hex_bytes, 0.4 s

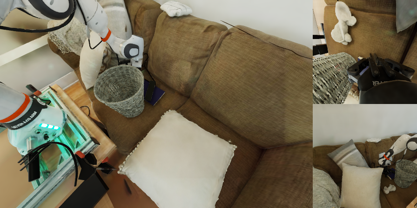R -249 698 602, -26 89 -36, 55 45 71, 14. Camera 719, -9 87 49, 99 10 0

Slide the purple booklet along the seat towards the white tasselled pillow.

5DE7F08037FC7FE812DAA
